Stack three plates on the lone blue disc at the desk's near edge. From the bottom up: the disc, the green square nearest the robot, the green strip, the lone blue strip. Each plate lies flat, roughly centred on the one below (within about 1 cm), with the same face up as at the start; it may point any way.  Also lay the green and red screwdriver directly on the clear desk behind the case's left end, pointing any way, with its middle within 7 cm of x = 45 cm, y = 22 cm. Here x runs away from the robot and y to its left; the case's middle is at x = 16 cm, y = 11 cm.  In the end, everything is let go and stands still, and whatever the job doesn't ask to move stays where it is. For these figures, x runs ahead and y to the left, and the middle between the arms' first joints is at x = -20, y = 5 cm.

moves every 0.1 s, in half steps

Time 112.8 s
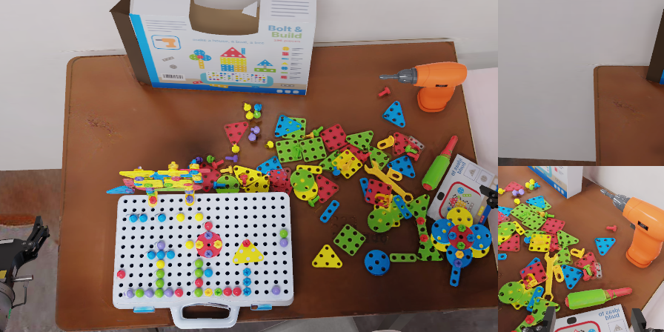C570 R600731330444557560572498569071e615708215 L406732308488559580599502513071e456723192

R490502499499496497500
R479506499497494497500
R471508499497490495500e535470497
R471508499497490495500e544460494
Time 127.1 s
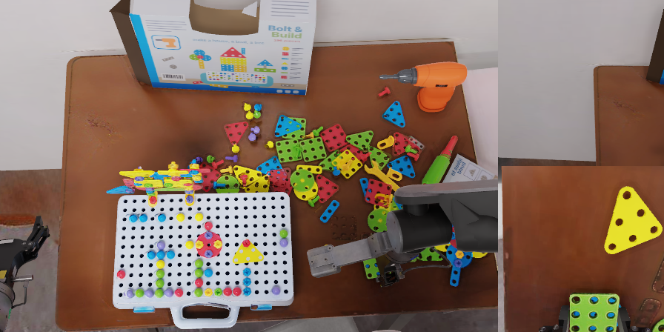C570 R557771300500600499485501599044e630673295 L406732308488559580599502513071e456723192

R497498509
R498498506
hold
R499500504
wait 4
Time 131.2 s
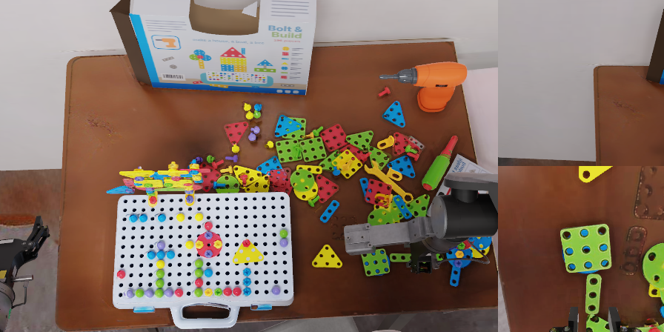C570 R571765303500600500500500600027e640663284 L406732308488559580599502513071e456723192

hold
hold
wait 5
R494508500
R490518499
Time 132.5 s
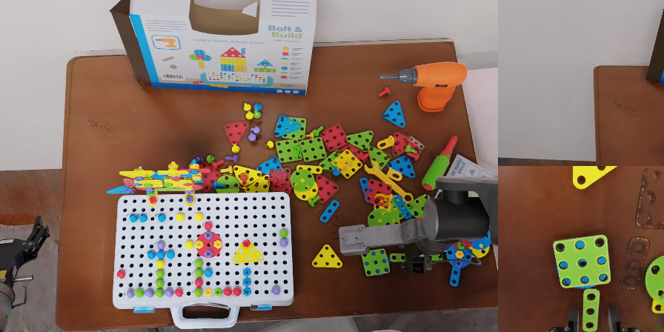C570 R570771304500600500501500600027e638666287 L406732308488559580599502513071e456723192

R499512496
R499510496
R499508496
R499506497500500500480
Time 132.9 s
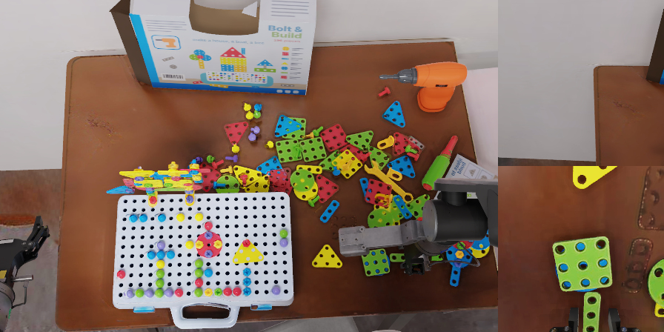C570 R570772304500600500501500600023e637666287 L406732308488559580599502513071e456723192

R499506497500500500481
R497504495500500500489
R497502497500500500494
R497502497498498499494
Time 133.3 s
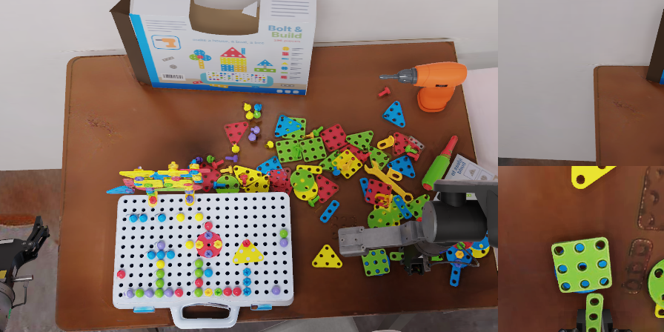C570 R570773304500600500501500600014e637666287 L406732308488559580599502513071e456723192

R499502497498498499495
hold
R499494496
R499484497
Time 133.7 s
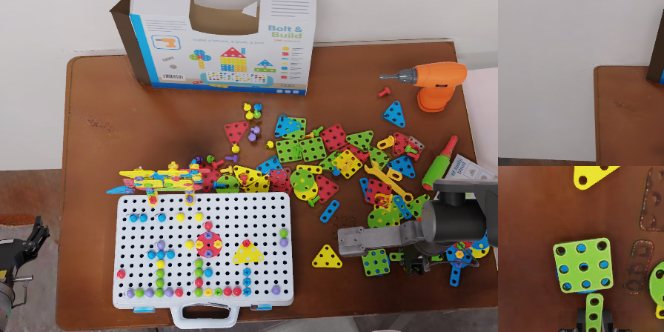C570 R570772304500600500500500600014e637666287 L406732308488559580599502513071e456723192

R494476498500496500490
R487472500502492501490
R487476500502492501490
R481486500500486500490
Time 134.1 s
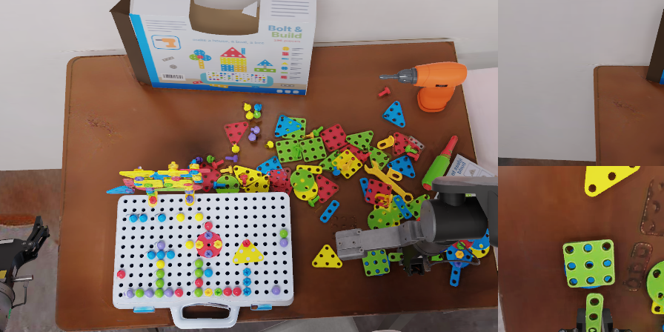C570 R568768303500600500495500600014e637665287 L406732308488559580599502513071e456723192

R477494499500482500490
R473496497499482502490
R476496496499482502490
R484498499502490501490
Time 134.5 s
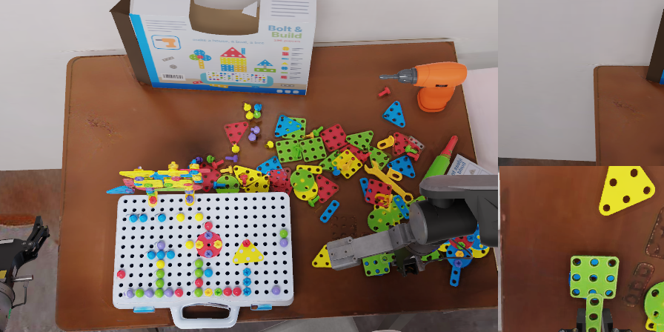C570 R564767303500600500484500599014e635667290 L406732308488559580599502513071e456723192

R486500497500490500490
R485500495500488500490
R482498498500488500490
R484498499500488500490
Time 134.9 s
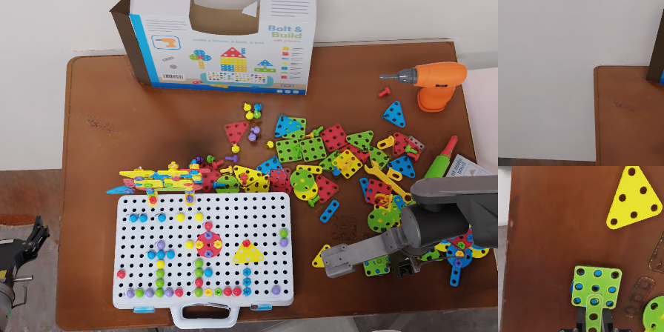C570 R561767302500600500476500597014e633668292 L406732308488559580599502513071e456723192

R485500499500490500490
R488500498500492500490
R487500500500492500490
R492498499500492500490
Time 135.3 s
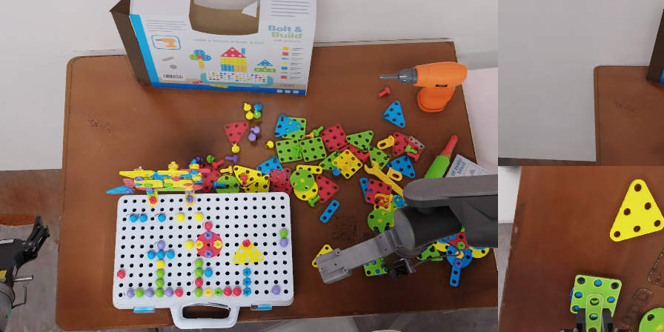C570 R559767302500600500470500596014e632669294 L406732308488559580599502513071e456723192

R494502500
R494504500500496500490
R494506500500494500490
R494506500
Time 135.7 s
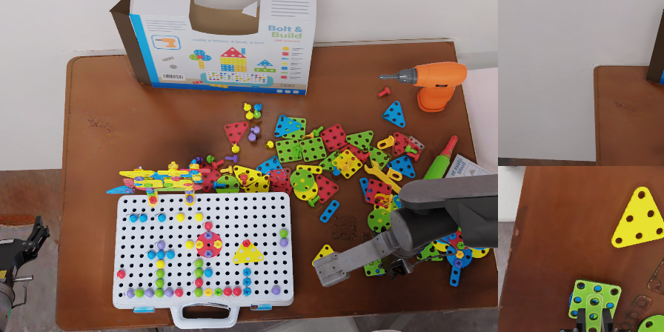C570 R558768301500600500467500595014e631669295 L406732308488559580599502513071e456723192

R494504500500496500490
R494506500500494500490e489494513
R494504498e490494511
R496504505
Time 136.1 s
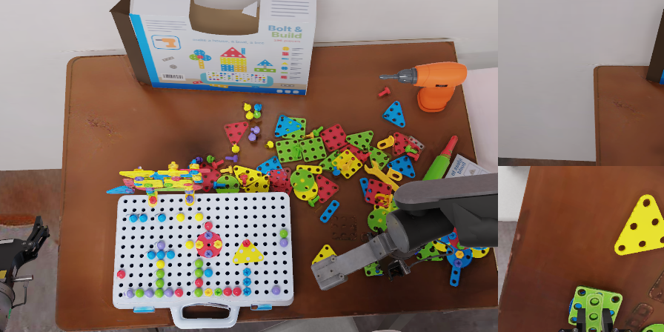C570 R557769301500600500465500594014e629669297 L406732308488559580599502513071e456723192

R499506504
R500508500
R499506497
hold
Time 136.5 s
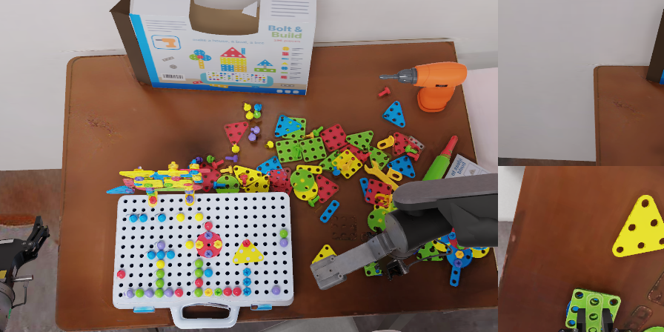C570 R557771301500600500465500594014e629669297 L406732308488559580599502513071e456723192

hold
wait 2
R500498500500500500514
R500496500500500500512
R500498500500500500509
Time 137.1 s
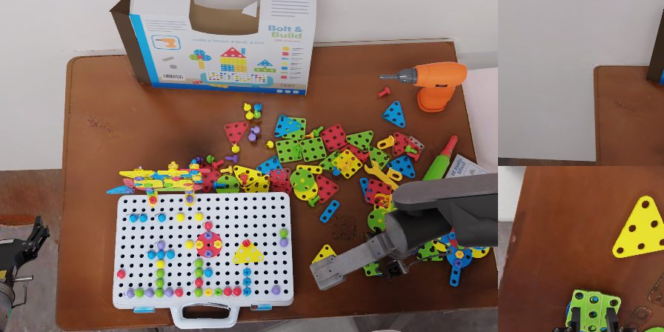C570 R557770301500600500465500594023e629669297 L406732308488559580599502513071e456723192

hold
R500488500
R500478500
R494476511502494501500
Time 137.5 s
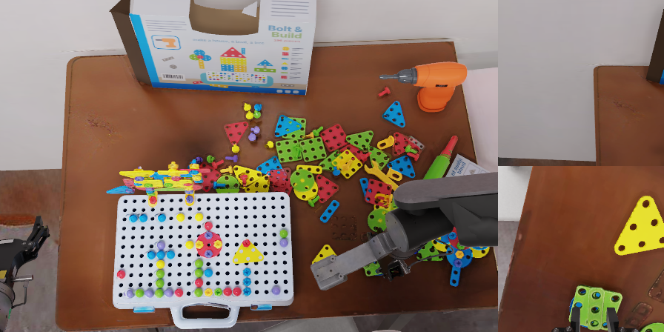C570 R557769301500600499465501594024e629668297 L406732308488559580599502513071e456723192

R489480521502490501500
R484482522502488501500
R487486519502492501500
R487494521500490500500
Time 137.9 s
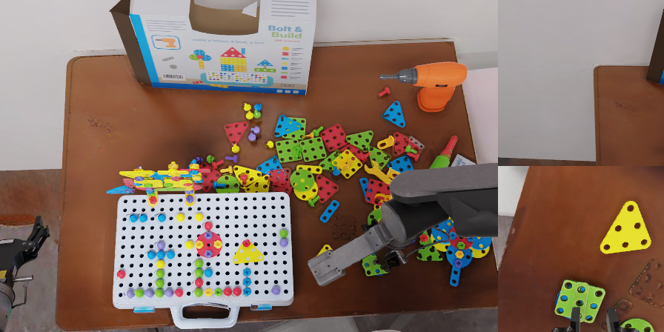C570 R554765304500600499457501591024e627667299 L406732308488559580599502513071e456723192

R485498525500486500500
R482498528502486501500
R482500528502486501500
R480500527502486501500
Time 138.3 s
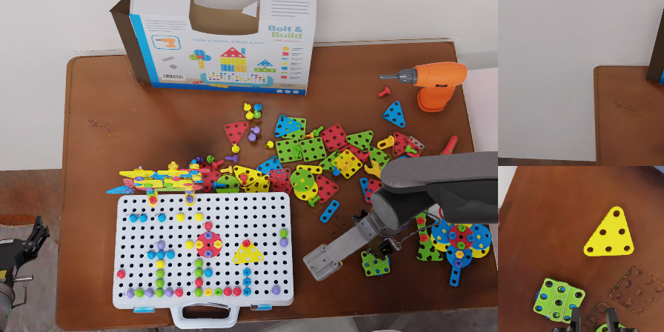C570 R551765309500600499448500586024e624666302 L406732308488559580599502513071e456723192

R486500523503490499500
R487498521501490498500
R484500524500486500500
R482500530502486501500
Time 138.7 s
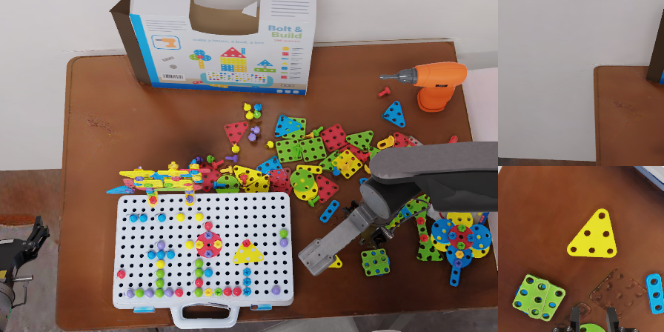C570 R548765313500600500441500581024e621666305 L406732308488559580599502513071e456723192

R483500526500486500500
R483500526500486500500
R486498523502488501500
R487498521502490501500
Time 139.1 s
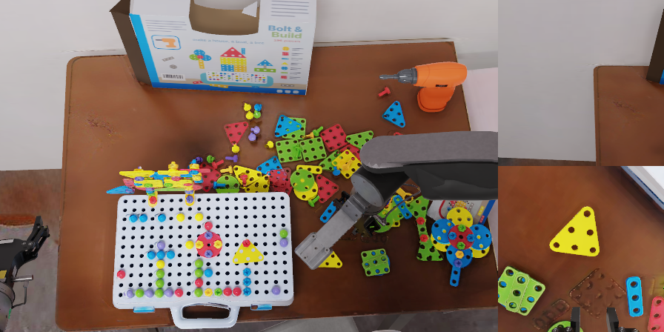C570 R545765317500600500435500576024e618666307 L406732308488559580599502513071e456723192

R487500519500490500500
R489500520501492498500
R490500518503492499500
R491500516502492501500
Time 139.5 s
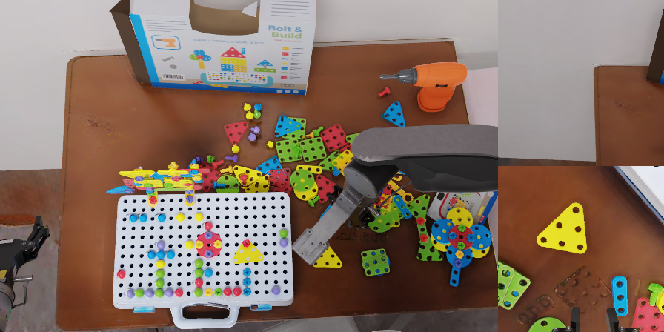C570 R543765321500600500429500571024e615666309 L406732308488559580599502513071e456723192

R492500512500492500500
R494500513500494500500
R492500512500494500500
R494500511
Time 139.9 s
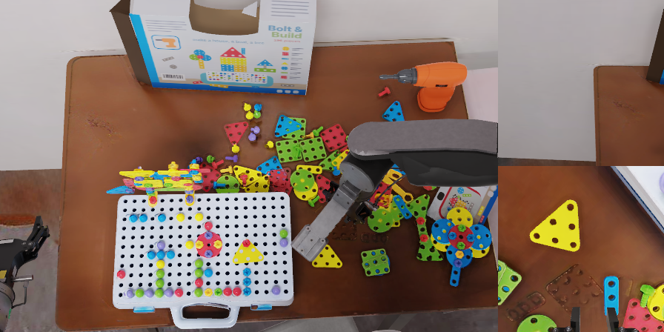C570 R541766323500600499426500568024e613665310 L406732308488559580599502513071e456723192

R494498511502496501500
R494498511502494501500
R495498509e489486509
R496500507501496498500e486486510
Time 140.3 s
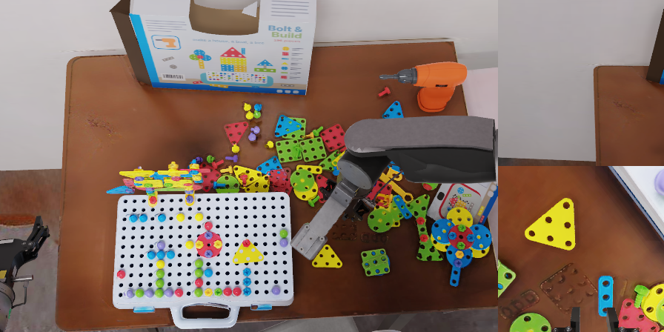C570 R540766324500600500425500566024e612664311 L406732308488559580599502513071e456723192

R496498511
R495498509500496500500
R495500509
R495500509500496500500
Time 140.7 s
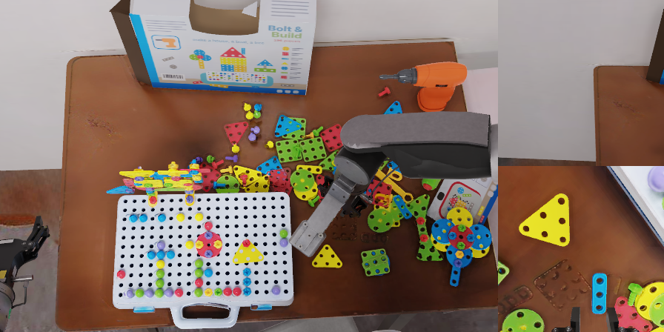C570 R539766325500600499423500564024e610664312 L406732308488559580599502513071e456723192

R495498509500494500500
R495498509
R495500509503496499500
R496500505e492488506
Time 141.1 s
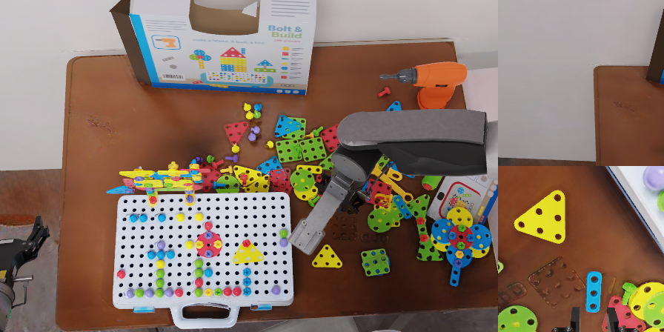C570 R538766327500600500421500561024e609663313 L406732308488559580599502513071e456723192

Re494488504
R501498504
hold
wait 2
R493504496
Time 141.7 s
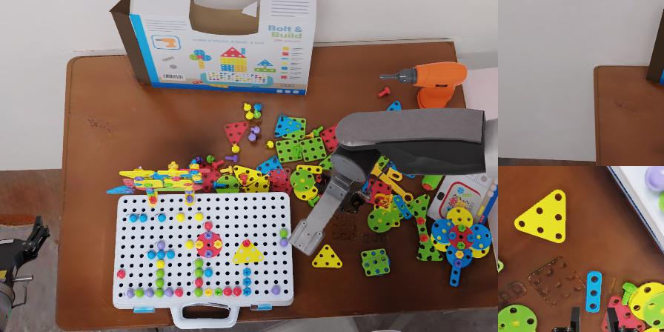C570 R538766327500600500421500561024e608662313 L406732308488559580599502513071e456723192

R487510487
R485516480
R486520478
R489518482
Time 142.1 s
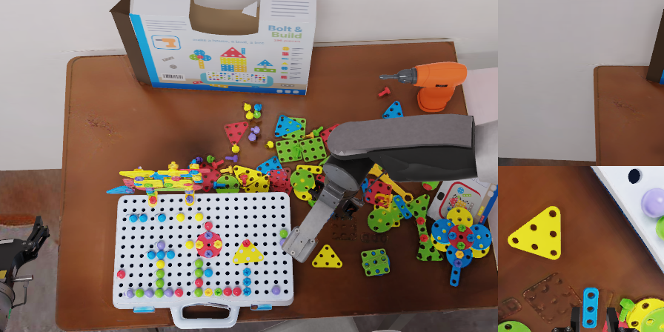C570 R536768324500600501421500561024e606664314 L406732308488559580599502513071e456723192

R495518490
R499522496
R501518496
R503512497
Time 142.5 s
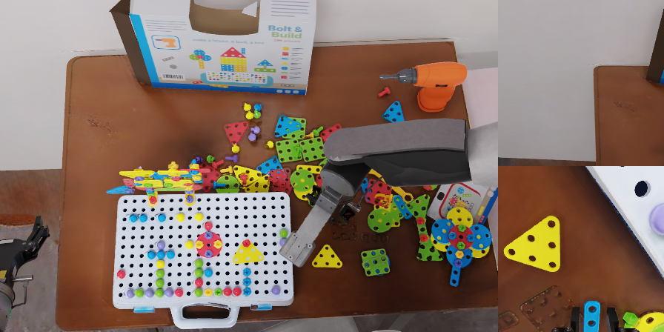C570 R535771323500600500421500561024e605666314 L406732308488559580599502513071e456723192

R501508498
R501506498
R501506498500500500484
R502506501500500500484
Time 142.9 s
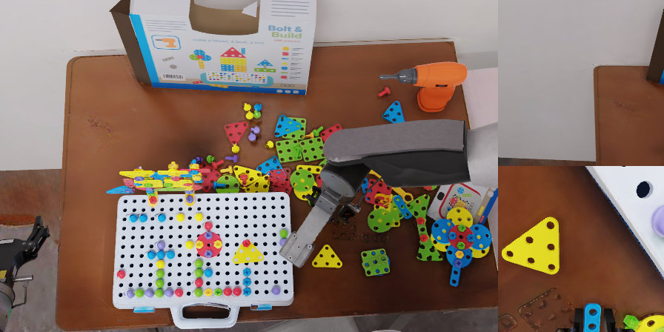C570 R535772323500600500421500561016e605666314 L406732308488559580599502513071e456723192

R503504499500500500490
R503502499500500500494
R503502499500500500494
R503502499500500500494
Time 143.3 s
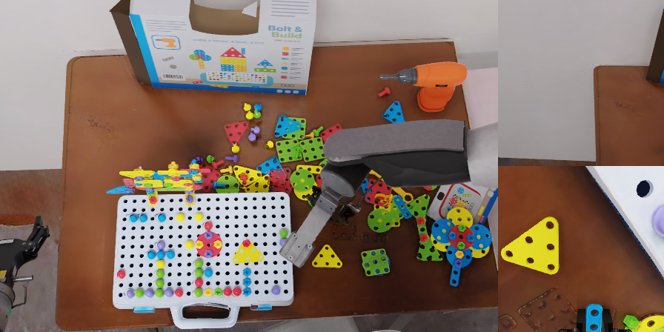C570 R535772323500600500421500561014e605666314 L406732308488559580599502513071e456723192

hold
R501496498
R501488498
R504478495498502499490
R506470496500504500490
R503472497500504500490
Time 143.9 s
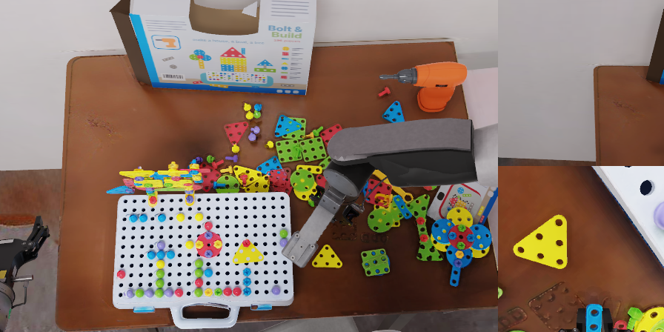C570 R537769322501600500422501562014e607665314 L406732308488559580599502513071e456723192

R506482487500510500490
R513488481500514500490
R514492477499514502490
R514494477499514502490
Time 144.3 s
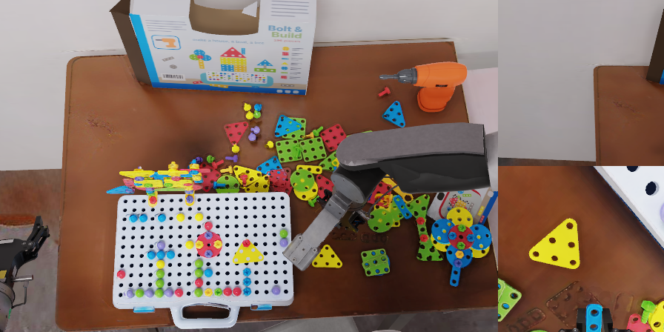C570 R539767319501600500428500570014e610664312 L406732308488559580599502513071e456723192

R516496476499514502490
R516496476499514502490
R517496474500516500490
R516498476500516500490
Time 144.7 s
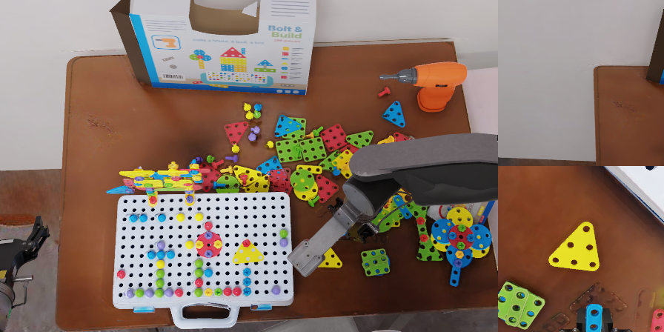C570 R543767314501600501436500577014e615665309 L406732308488559580599502513071e456723192

R514498477497512501490
R514498477497514501490
R516498478500516500490
R516498476500514500490
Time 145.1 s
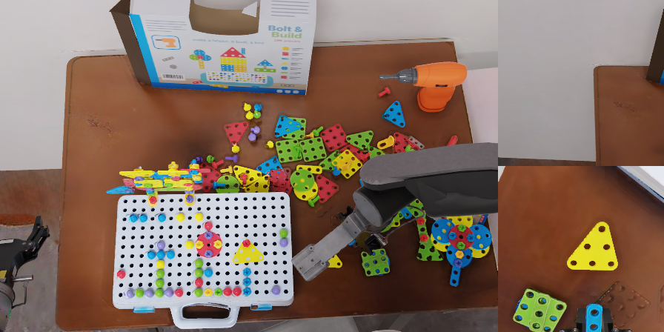C570 R547767310501600500445500583014e618666307 L406732308488559580599502513071e456723192

R515498475499512502490
R514498477499512502490
R509498486500508500490
R506498487500508500490
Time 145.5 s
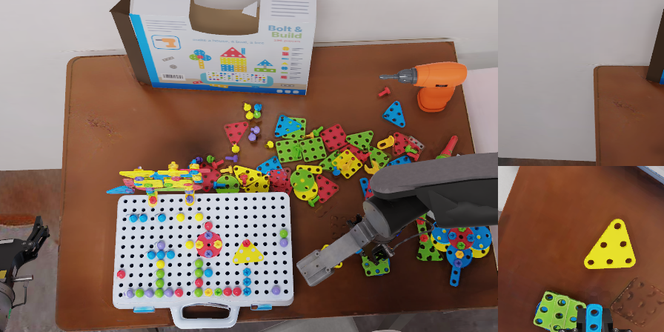C570 R550767307500600501451500587014e622666304 L406732308488559580599502513071e456723192

R506498487499510502490
R509498484497508501490
R509498486498508499490
R506498487500508500490
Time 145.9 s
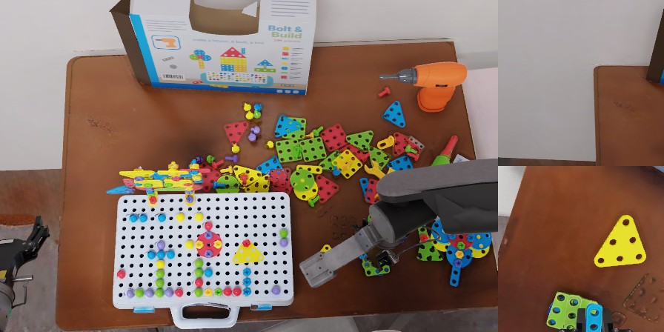C570 R552767304500600500456500590014e624667302 L406732308488559580599502513071e456723192

R506498489500506500490
R506498489500506500490
R505498491499506502490
R505500491499506502490
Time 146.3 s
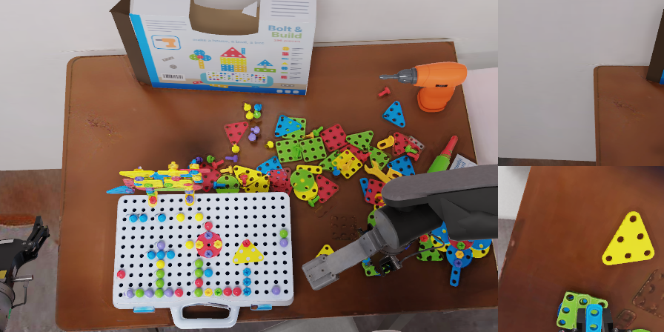C570 R553767302500600500460500592014e625667301 L406732308488559580599502513071e456723192

R503502492
R503502492
R502502494500504500490
R501504496
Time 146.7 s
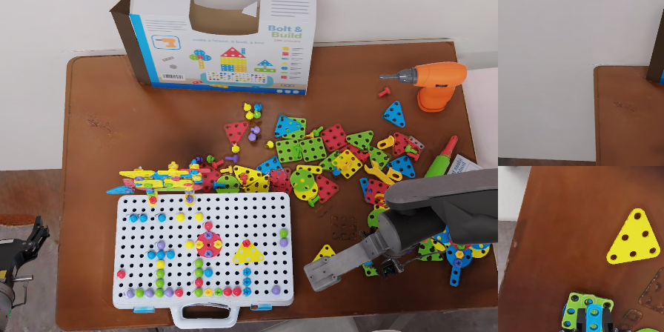C570 R554768301500600500463500593014e626668300 L406732308488559580599502513071e456723192

R500504494
R502504494498504499490
R502504494
R500504500
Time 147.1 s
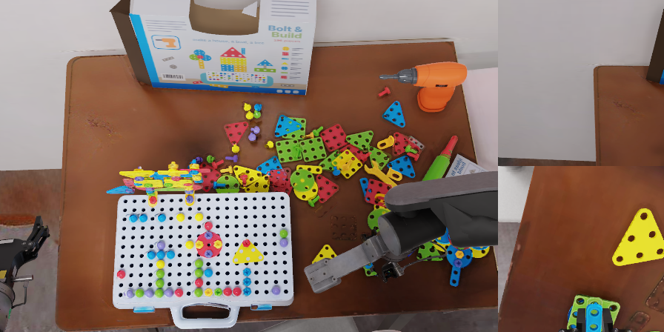C570 R555769300501600500464500593014e626669300 L406732308488559580599502513071e456723192

R500506500
R497506501
R496504499
hold
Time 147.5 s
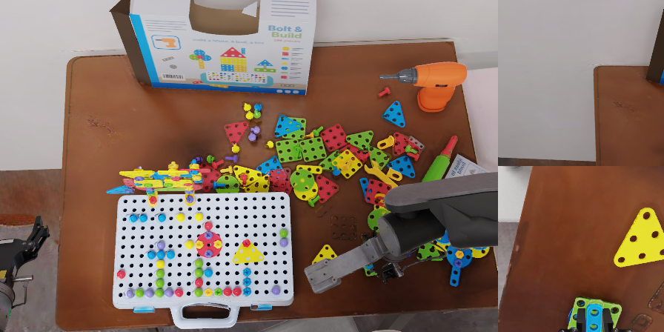C570 R555770300501600500464501593014e626669300 L406732308488559580599502513071e456723192

hold
R497498501
R497498503
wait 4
R500498500499500502514
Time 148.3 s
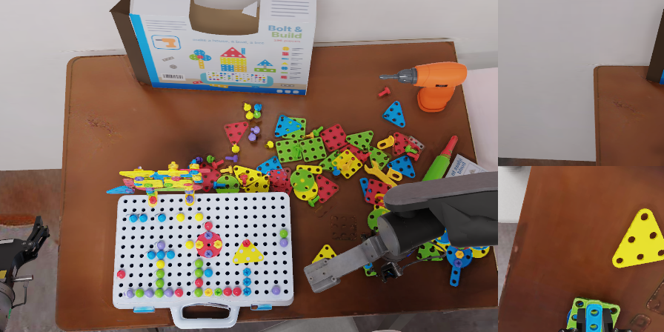C570 R554770300500600500464500593014e626669300 L406732308488559580599502513071e456723192

R500496500499500502512
R502498501500500500509
hold
R501490498
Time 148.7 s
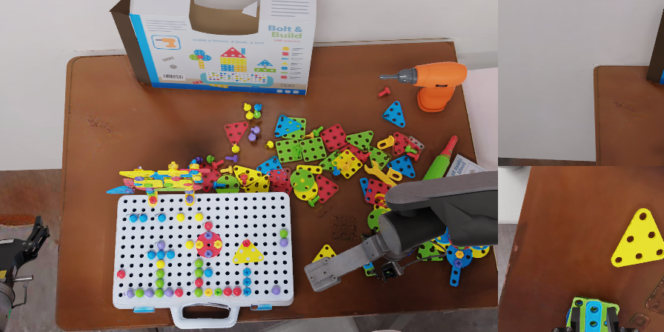C570 R554770300500600499464501593024e627668299 L406732308488559580599502513071e456723192

R501480498
R506478508
R511480518501496503500
R514480522499494504500
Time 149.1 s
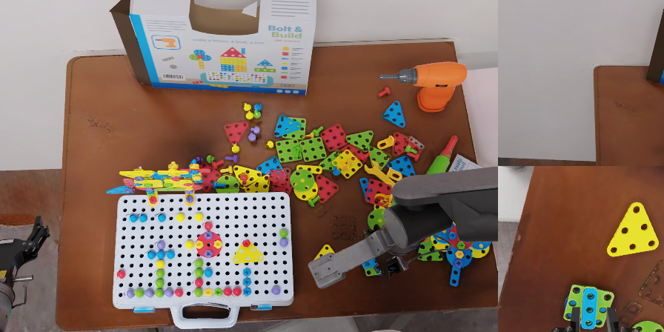C570 R555766302499600499463500593024e628666298 L406732308488559580599502513071e456723192

R516480520499494502500
R516484520499496502500
R516488520499496502525
R521492526499494502525
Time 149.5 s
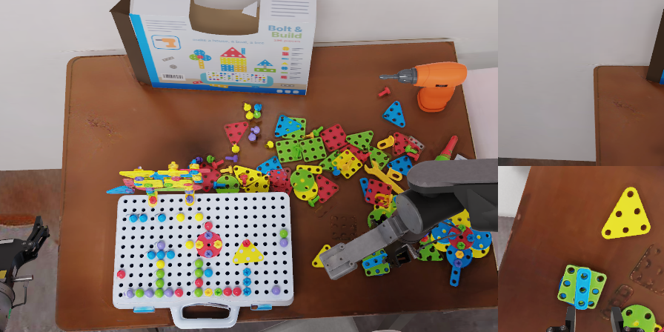C570 R558762305497600497458501591039e632663295 L406732308488559580599502513071e456723192

R521492526497494503516
R523492527497496501500
R520494528499494502500
R519494525499494504500
